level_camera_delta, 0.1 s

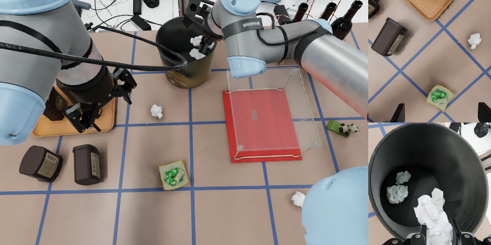R 45 588 568, -20 86 46, 39 -37 85, 31. L -176 468 239, 0 100 0, 69 0 73, 87. Camera 804, -3 91 42, 100 4 0

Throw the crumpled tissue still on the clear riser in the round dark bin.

R453499521507497505469 L500500500500500500501
